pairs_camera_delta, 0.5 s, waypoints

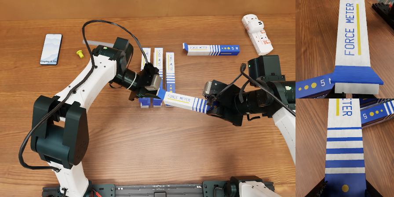R 198 30 637, -46 15 87, 31 -90 32, 32. L 41 -11 685, 85 41 33, -30 89 -35, 7. Camera 801, -1 -34 -94

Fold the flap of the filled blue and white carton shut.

R: position x=-1 y=+0 z=+0 rotation rx=+0.0 ry=-0.3 rz=-0.1 grip=-2 | L: position x=+14 y=+6 z=-7 rotation rx=-3.4 ry=+0.8 rz=-0.1 grip=-4
